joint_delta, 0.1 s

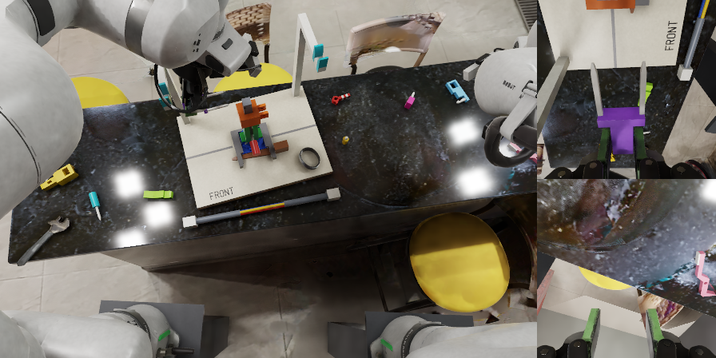R joints 13 -4 -28 -136 -16 125 -39, 434 -461 188, -15 -16 -97, 60 -80 4, 40. L joints -4 -6 -16 -124 8 107 50, 444 180 269, -13 23 -97, -95 -32 5, 18. Camera 75 5 917, 32 2 -95, 4 -100 -1

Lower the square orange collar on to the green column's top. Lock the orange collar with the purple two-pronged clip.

R481558477530526536420501 L498515495464528565472482
